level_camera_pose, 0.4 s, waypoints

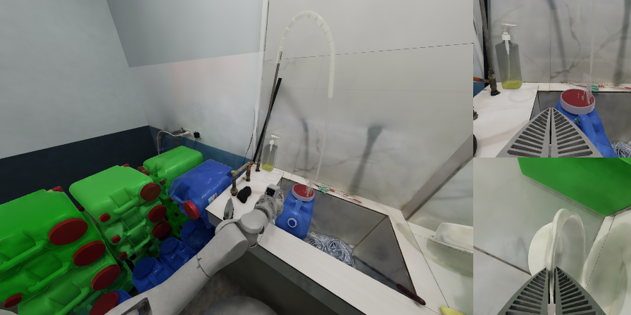R 816 497 210, 74 1 67, 29 89 -34, 7. L 220 494 498, 54 31 78, 82 0 -57, 0. Base. Camera 637, 0 50 87, 100 0 0
R704624302574501567529589466007 L555624375554531578582500443000 B500500500

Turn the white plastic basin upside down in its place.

R704629304576500565505600494000
